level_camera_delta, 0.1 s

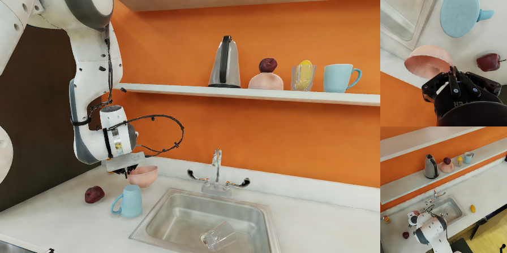R -264 360 784, 0 90 44, -89 20 -41, 7. Camera 576, 1 16 99, 100 -5 0

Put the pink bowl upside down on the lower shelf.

R530419483484470458493
